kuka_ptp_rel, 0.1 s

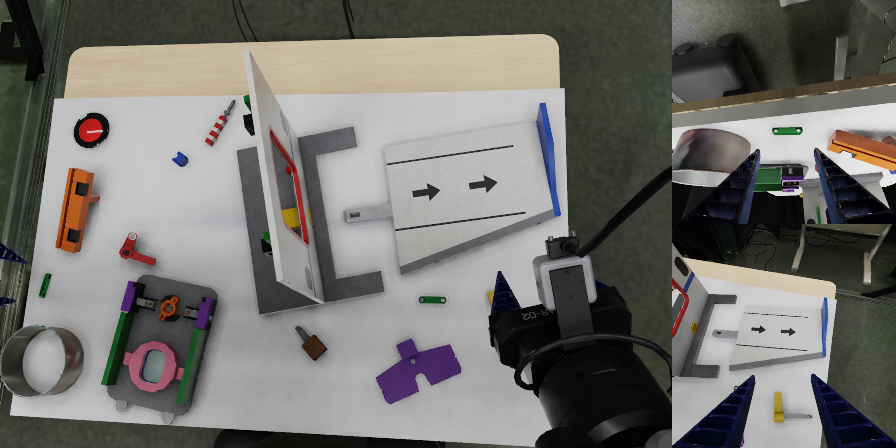R joints 48 -75 6 -138 16 20 -19, 244 -320 200, 72 19 -67, 26 -97 0, 57. L joints -19 54 -23 -47 97 77 41, 243 380 46, -8 -48 -87, 99 -17 0, 55. Camera 155 -203 856, 21 13 -97, 3 -99 -13

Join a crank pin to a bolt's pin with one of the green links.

R: GRIP(57.6)
L: PTP_REL {A1 0.46, A2 0.23, A3 0.00, A4 -0.86, A5 -0.05, A6 -0.26, A7 -0.79}
L: GRIP(55.6)
